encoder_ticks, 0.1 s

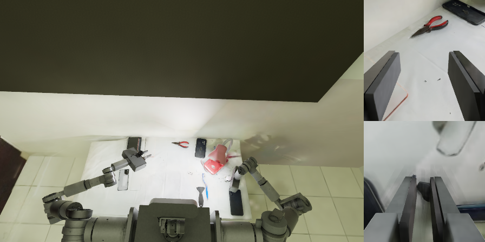R joints 138 -47 -138 -97 62 103 -32, 363 -386 12, 0 1 -100, 95 -31 0, 9. L joints -104 -44 152 -127 -1 36 -36, 497 209 189, 59 -64 -49, -73 -68 0, 32. Camera -80 -19 1435, 57 0 -82, 3 -100 2
3619,1512,480,945,2751,3215,1680,9,870,1542,3773,604,2032,2456,1636,32

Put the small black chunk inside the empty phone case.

3630,1513,493,925,2765,3243,1695,5,870,1542,3773,604,2032,2456,1636,32
